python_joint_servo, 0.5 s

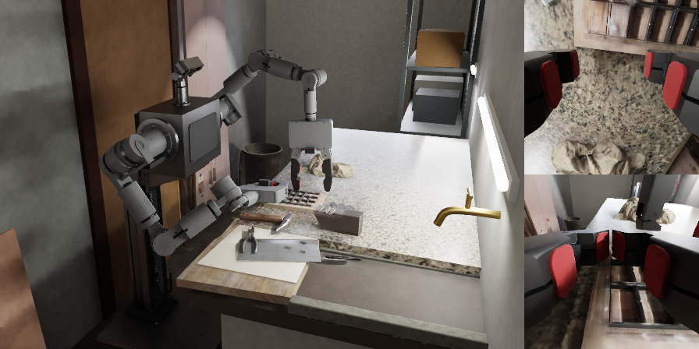R joints 124 -92 52 93 75 -60 130, 341 159 44, 0 98 -22, 100 2 7, 4. L joints 143 -98 -97 -48 2 -76 -108, 476 222 35, 5 1 -100, -100 -8 -5, 106. Camera 936 -1679 798, -32 88 -34, 94 34 0
right.servo_j([2.164, -1.600, 0.902, 1.617, 1.311, -1.056, 2.271])
right.gripper.move(0.004)
left.servo_j([2.489, -1.706, -1.696, -0.839, 0.039, -1.321, -1.889])
left.gripper.move(0.106)

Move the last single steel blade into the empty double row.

right.servo_j([2.165, -1.639, 0.870, 1.600, 1.269, -1.028, 2.288])
right.gripper.move(0.000)
left.servo_j([2.493, -1.711, -1.694, -0.841, 0.044, -1.322, -1.885])
